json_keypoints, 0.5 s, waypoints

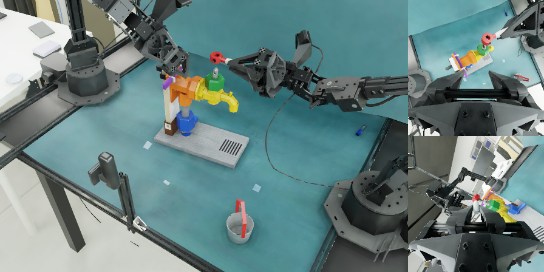R 9 -76 294, -7 100 4, 46 7 -88, 15. L -77 38 298, 52 -21 -83, -35 -94 1, 68. Camera -682 -439 796, 61 40 -69, 55 -84 0
{"right": {"points": [17.2, -195.7, 289.1, 0.6, -77.3, 309.0, 16.9, -74.9, 278.0]}, "left": {"points": [-139.7, 63.2, 397.1, -92.8, -3.1, 298.3, -61.7, 79.3, 297.0]}}

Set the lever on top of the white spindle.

{"right": {"points": [16.5, -195.9, 275.6, 4.4, -76.8, 289.4, 13.9, -75.5, 271.8]}, "left": {"points": [-139.7, 63.2, 397.0, -92.8, -3.1, 298.2, -61.8, 79.3, 297.0]}}
